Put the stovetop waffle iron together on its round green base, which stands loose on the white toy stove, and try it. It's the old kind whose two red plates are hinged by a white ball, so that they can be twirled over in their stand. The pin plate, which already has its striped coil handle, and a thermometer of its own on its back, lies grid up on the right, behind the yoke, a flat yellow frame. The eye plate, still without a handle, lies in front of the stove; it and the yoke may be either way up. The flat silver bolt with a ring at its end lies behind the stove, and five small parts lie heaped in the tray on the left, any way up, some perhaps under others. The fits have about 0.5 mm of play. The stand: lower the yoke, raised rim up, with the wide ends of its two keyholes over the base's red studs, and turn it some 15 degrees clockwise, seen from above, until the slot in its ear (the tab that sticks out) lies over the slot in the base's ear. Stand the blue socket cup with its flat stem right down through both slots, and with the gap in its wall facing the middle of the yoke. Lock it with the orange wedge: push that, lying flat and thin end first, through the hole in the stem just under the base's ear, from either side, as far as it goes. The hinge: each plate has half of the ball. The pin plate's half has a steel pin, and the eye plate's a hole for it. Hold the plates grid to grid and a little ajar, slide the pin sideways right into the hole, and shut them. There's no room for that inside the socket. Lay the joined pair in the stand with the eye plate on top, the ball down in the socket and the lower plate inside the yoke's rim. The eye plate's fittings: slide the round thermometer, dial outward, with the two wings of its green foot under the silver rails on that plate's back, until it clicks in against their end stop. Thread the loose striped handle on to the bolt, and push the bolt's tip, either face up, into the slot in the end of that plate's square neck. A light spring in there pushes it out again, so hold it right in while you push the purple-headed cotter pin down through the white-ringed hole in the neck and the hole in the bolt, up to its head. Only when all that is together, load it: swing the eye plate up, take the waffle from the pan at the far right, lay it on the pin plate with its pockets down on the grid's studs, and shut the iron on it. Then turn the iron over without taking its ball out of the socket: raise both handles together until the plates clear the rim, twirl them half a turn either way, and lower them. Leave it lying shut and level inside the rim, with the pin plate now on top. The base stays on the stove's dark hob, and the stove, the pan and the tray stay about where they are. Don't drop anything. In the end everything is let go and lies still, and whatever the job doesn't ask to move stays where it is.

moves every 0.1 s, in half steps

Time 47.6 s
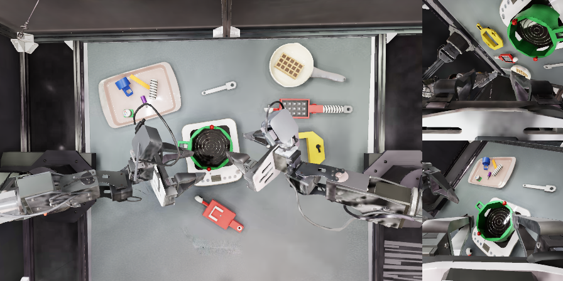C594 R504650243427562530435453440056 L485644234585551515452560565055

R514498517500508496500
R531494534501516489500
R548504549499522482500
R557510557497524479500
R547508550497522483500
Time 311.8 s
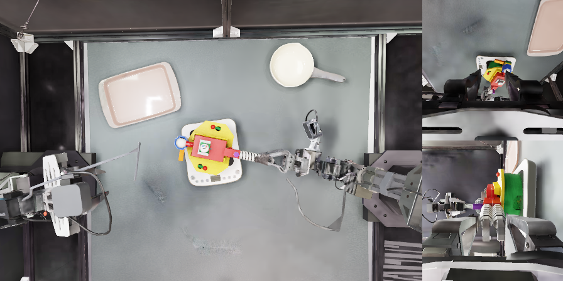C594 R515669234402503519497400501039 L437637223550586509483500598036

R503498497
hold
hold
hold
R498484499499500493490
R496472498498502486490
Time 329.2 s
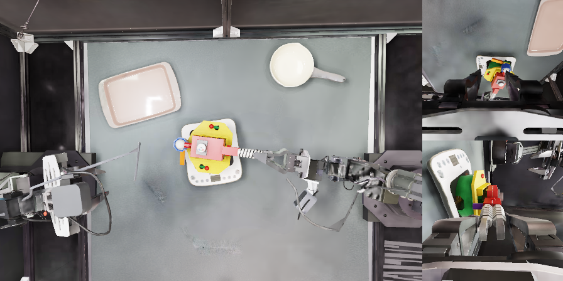C594 R515661236402515511515599499039 L437637223551586509483500598036

R498488495
R497490497
R499490497
R497490497
R497492497
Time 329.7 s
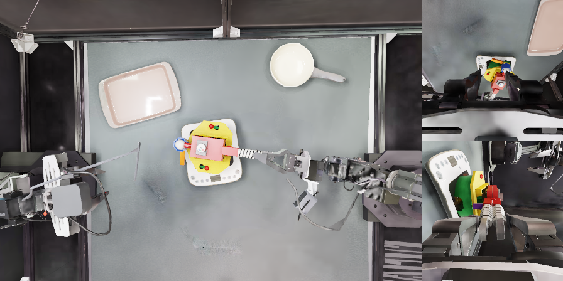C594 R514660236402515511515599498039 L437637223551586509483500598036

R499494497
R499494497
R499496497
hold
hold
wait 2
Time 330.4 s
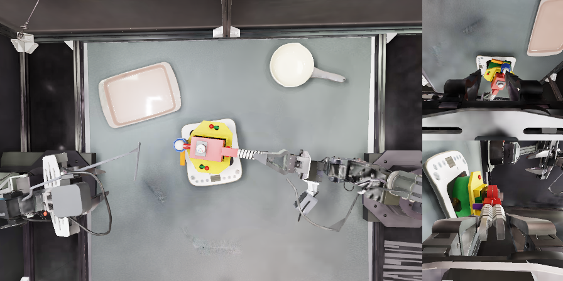C594 R514659236402514510514599498039 L437637223551586509483500598036

R499494502501498494490
R501488503499498488490
R499480506499500482490
R494478508498500479490
R490472508498500475490
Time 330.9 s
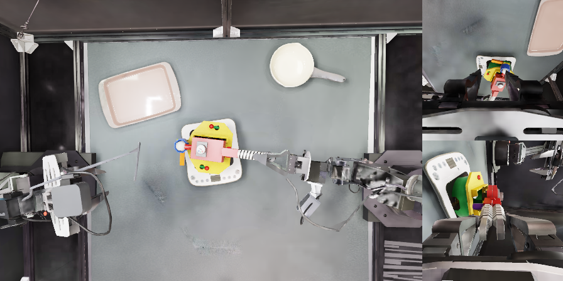C594 R514655236403524509524597496039 L437637223551586509483500598036

R488466508498500475490
R485464509499500473490
R482462505498500475490
R486474507487506485490
R491486505476512495490
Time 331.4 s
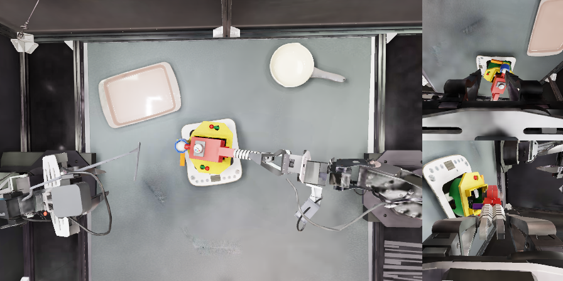C594 R512649236408539508538592488039 L437637223551586509483500598036

R494496504467516500490
R494496504463518503490
R493498506461518504490
R495500506461518504490
R495498506461518504490
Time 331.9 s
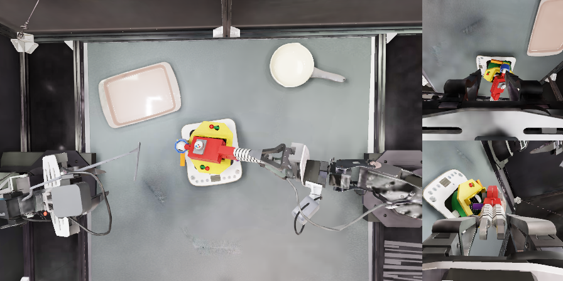C594 R512649236409540508532583455039 L437637223551586509483500598036

R494498508463518505490
R495498506463518505490
R494498508461520504490
R494498508461520504490
R494498508461520504490
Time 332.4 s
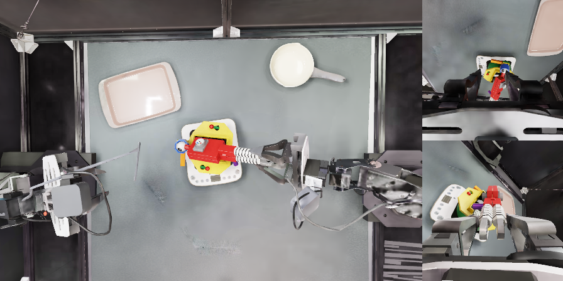C594 R512649237408539508521565427039 L437637223551586509483500598036

R496498509461520504490
R496498509461518504490
R496498509463518503490
R496498509463518503490
R496500509463520503490
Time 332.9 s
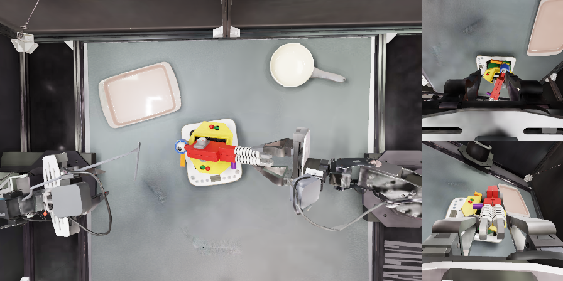C594 R512650237408539509507538408039 L437637223551586509483500598036

R495498511463520505490
R494498508461520504490
R494498508461520504490
R494500508463518505490
R494500508463518505490
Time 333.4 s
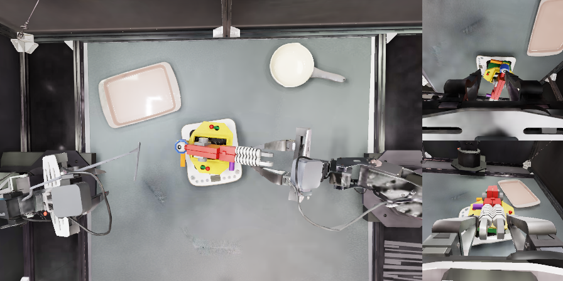C594 R512650237408539510492507401039 L437637223551586509483500598036

R496498509463518505490
R495500511461520504490
R495500511463518505490
R495500511463518503490
R495500511463520503490
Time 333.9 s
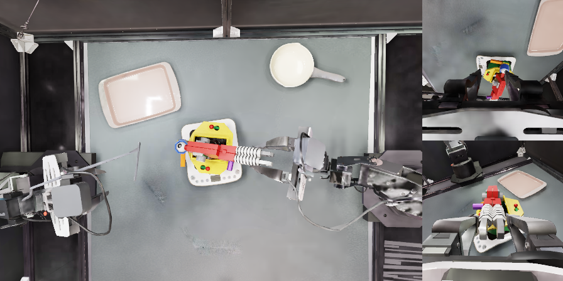C594 R513650237408538510479474406039 L437637223551586509483500598036

R495500511463518503490
R495500511463520503490
R495502511463518503490
R495500511463518505490
R495500511463518505490
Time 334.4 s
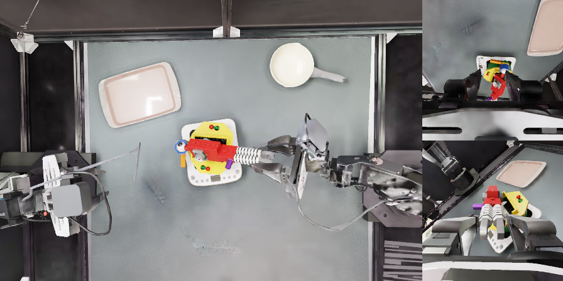C594 R513650236408539511468445423039 L437637223551586509483500598036

R495502511463518503490
R495504511463520503490
R497504512463520503490
R495504511463518503490
R496504509463518503490
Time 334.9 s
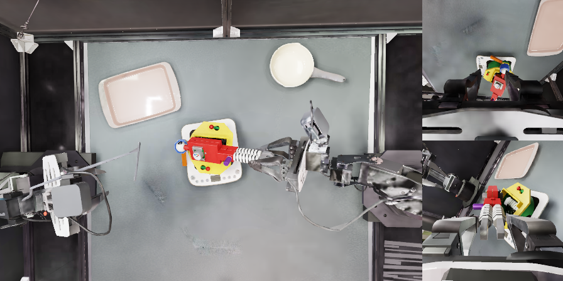C594 R512650236409539511461422450039 L437637223551586509483500598036

R498506510464518501490
R498504510463518503490
R497504512463518503490
R499506513464518501490
R498508510464518501490
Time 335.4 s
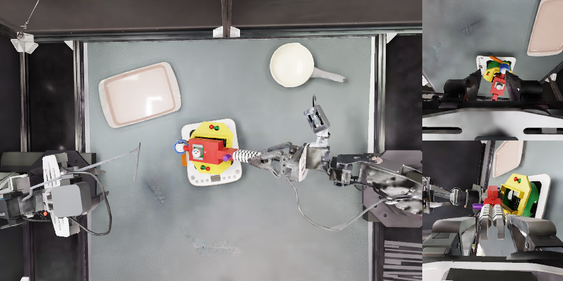C594 R512650236409539511459410484039 L437637223551586509483500598036

R498506510466518502490
R499508513464518501490
R499508511478512501490
R499508511494506499490
R500510509
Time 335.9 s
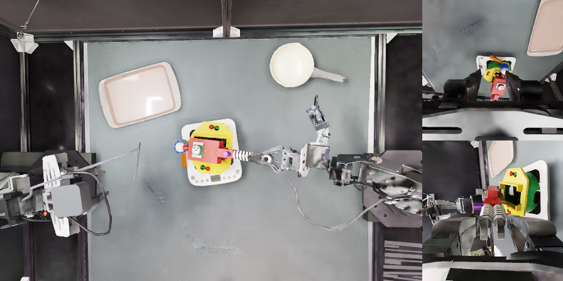C594 R512649236409539512461408506039 L437637223551586509483500598036

R499508511
R498510508
R499510506
R499506506
R499500506
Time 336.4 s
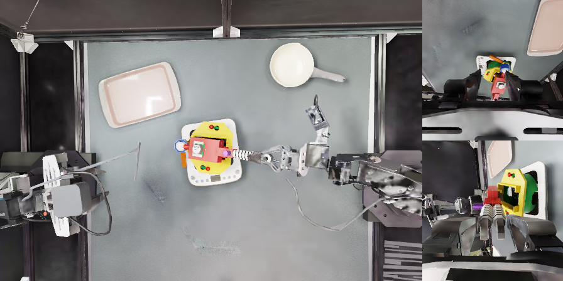C594 R512651236409540512460408505039 L437637223551586509483500598036

R499500506
R497498505
R498498504
R498496504
R498498504
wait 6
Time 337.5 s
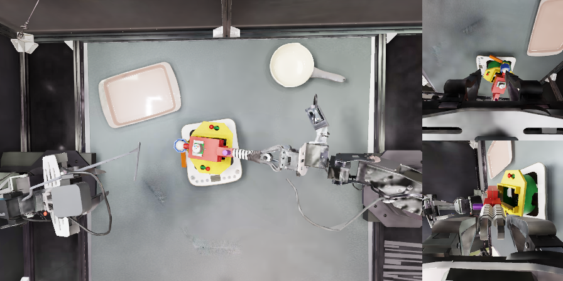C594 R512651236409540512460408505038 L437637223551586509483500598036

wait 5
L504492500505506504500
L508484502511514510500
L515488500517522515496
L521498498522528519500
L523508497523532522500
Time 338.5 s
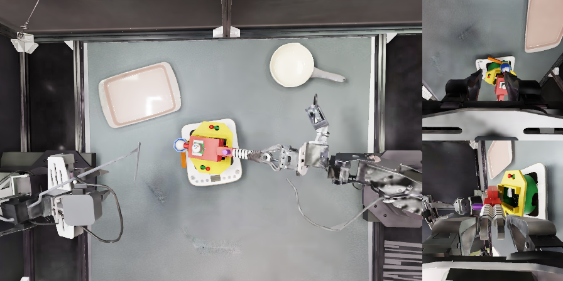C594 R512651236409540512460408505038 L439636224543589512496489599033

L523510497525532522500
L522514499525532522500
L525516498525532522500
L525516498523532522500
L525516498523532522500
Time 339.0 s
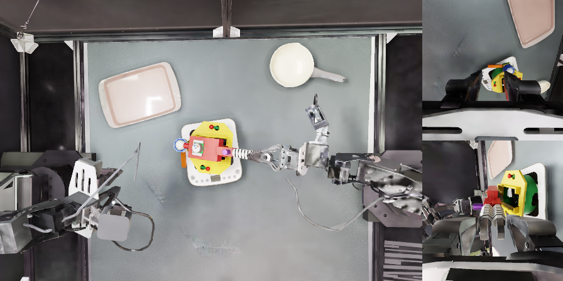C594 R512651236409540512460408505038 L444640224530593520523473593033

L525516498524532520495
L526518497523532522495
L527520495523534522500
L527520495522534519500
L527520495522532519500
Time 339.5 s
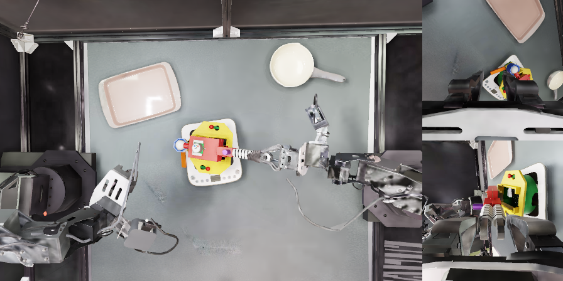C594 R512651236409540512460408505038 L450646224519594530551465579029

L528518493522532519500
L528520493522534519500
L526520492522534519500
L527522490522532519500
L527522488522532519500
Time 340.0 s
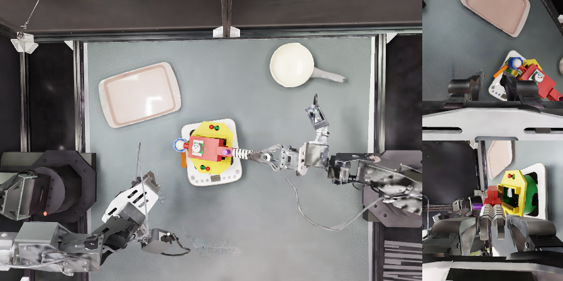C594 R512651236409540512460408505038 L455653222512590541574464557029

L527522490521534521495
L527522488521534521495
L526524488521534521500
L526524488522534519500
L526526488520534518500
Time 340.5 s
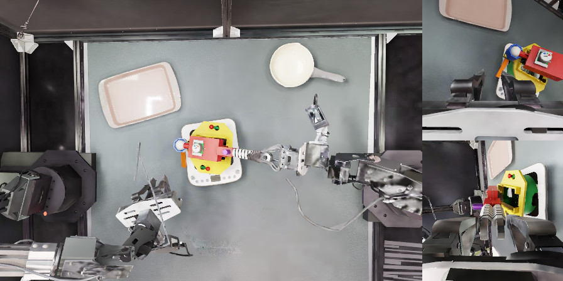C594 R512651236409540512460408505038 L460660221508585552591473530024

L527526488520534518500
L526530488519534520500
L526532488519534520500
L527534488519534520500
L527536490519534520500
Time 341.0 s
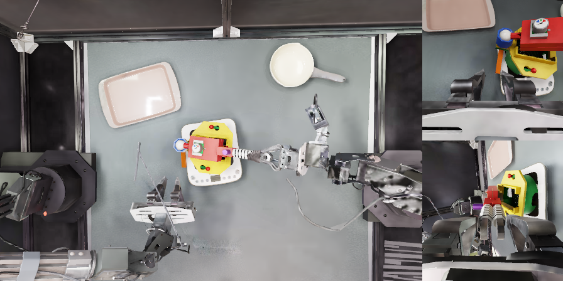C594 R512651236409540512460408505038 L466670219508578563599488503024

L523536502517526516500
L518534508511518510500
L514526513508514506500
L510510511504508502500
L502508514
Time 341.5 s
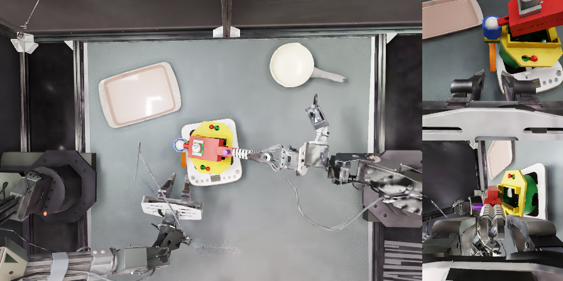C594 R512651236409540512460408505038 L469677220510574567599496490024

L501504516
L498506519
L495506520
L494506517
L495504515
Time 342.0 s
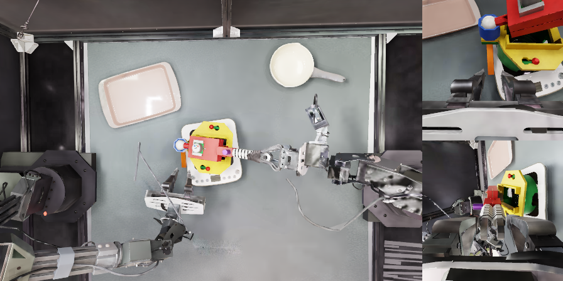C594 R512651236409540512460408505038 L470680223510574566599496489024

L492506516
L491502514
L494498508
L492496507
L494494504
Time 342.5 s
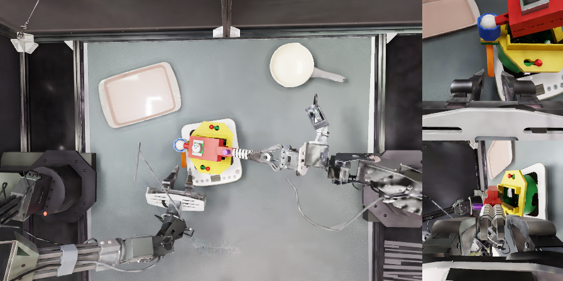C594 R512651236409540512460408505038 L470682224510574566599496489024

L492492503
L492492503
L497492503
L497492501
L497492501
L500494500
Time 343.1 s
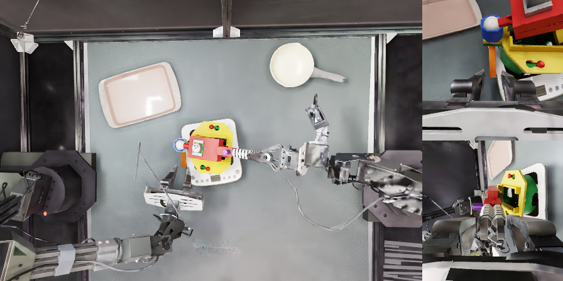C594 R512651236409540512460408505038 L469681225510574567599496490024

hold
hold
hold
L501506507
L502510510
L501510512
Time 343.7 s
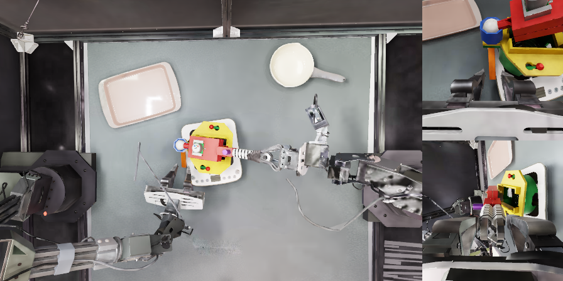C594 R512651236409540512460408505038 L470681226511574567599495490024

L502514510
L500518509
L498518508
L499518511
L499518511
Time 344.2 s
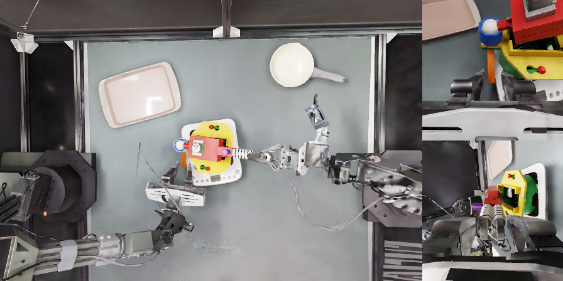C594 R512651236409540512460408505038 L470683228511574567599494490024

L498516508
L498512504
L497512501
L497510501
L497510501501500503476
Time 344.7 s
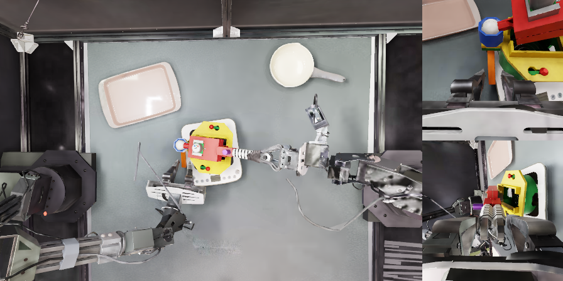C594 R512651236409540512460408505038 L470683228511574567599495490018

L497510501501500503476
L497508501501500503489
L498506499501500503489
L498506499500500500489
L497506501
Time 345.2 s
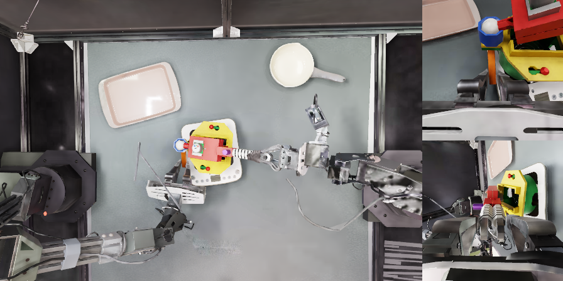C594 R512651236409540512460408505038 L470684228511573567599495489012

L498506499
L500506500
L500506500
L497506501
L500506500
L501506498
L498506499
L499500497494500504490
L499494497488500503490
L499492497480498504490
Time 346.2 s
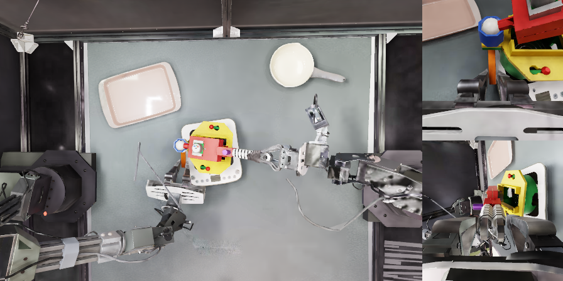C594 R512651236409540512460408505038 L470684228510576565599497489012

L502488496479498503490
L503488495479496503490
L504486495478496501490
R504510500500498504490 L506486496478496501490
R510522498502496510490 L509486495478498501490
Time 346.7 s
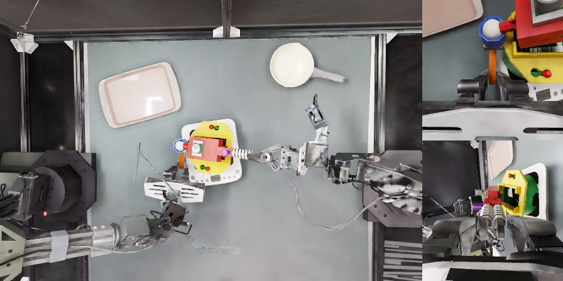C594 R512651236408539512462408504038 L469682227505585553599500490011

R513530500502496514490 L508486497478496501490
R515536500501494516490 L506486496478496501490
R514536498501496516490 L509484495478496501490
R515536496500496515490 L508486497479498502490
R511524494500498509490 L509488495485498500490
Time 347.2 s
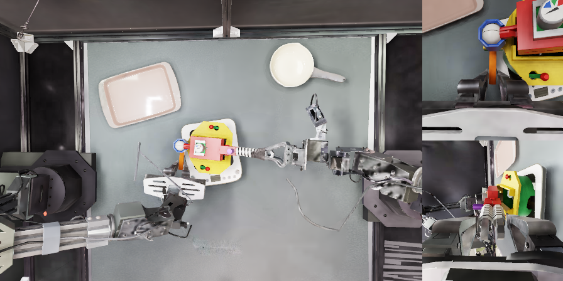C594 R514657237404527510473404502038 L469681227502592540600502490011

R511522494500498509490 L508490497487498500490
R510522493500498509490 L508490497487498500490
R510522493500498509490 L508488497484498501490
R510522492500498509490 L508488497485498500490
R510522492500498509490 L509488495487498500490
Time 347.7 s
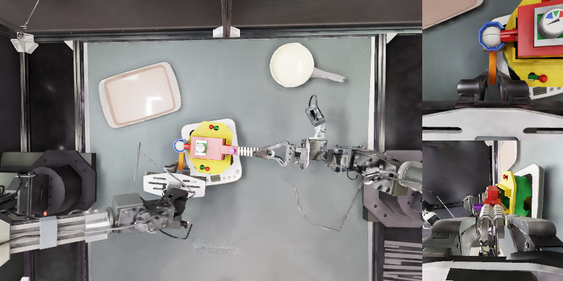C594 R515660237402520510480402501038 L469680227499595531600504491011

R509522491500498509490 L508490497487498500490
R509516491501500507490 L508490497489498499490
R509510491 L508492497492500498490
R508508493 L508492497
R508506493 L508494497
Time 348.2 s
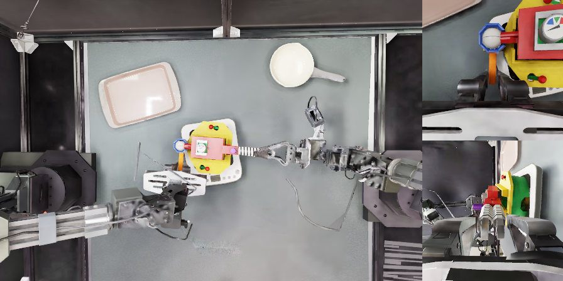C594 R515662237402516510484401501038 L469679227498596527600505491011

R507506494 L508494497
R505506494 L508494497
R503504495 L508496497
R503504495 L506496496
R503504495 L505496498
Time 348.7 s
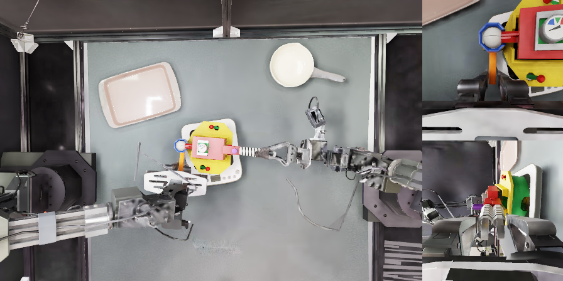C594 R516662237402515511485401501038 L469679226498597525600504492011

R502502496
hold
R502502496
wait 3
R501506498
R500508500501500503490
R501512498502500505490
R501514498501500507490
